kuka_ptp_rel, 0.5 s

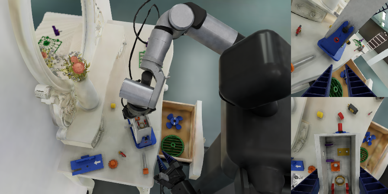R joints -115 -42 99 -99 81 -75 -126, 371 -92 199, 12 -24 -96, -90 -44 0, 65. L joints -1 51 -59 -104 35 -23 63, 255 29 71, 60 -79 -16, -55 -54 64, 31. Camera 280 334 1124, 7 -49 -87, -99 -14 0

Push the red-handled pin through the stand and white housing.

R: PTP_REL {A1 0.45, A2 -1.50, A3 -0.31, A4 -4.63, A5 4.09, A6 2.67, A7 -15.35}
R: GRIP(23.6)
L: GRIP(31.8)
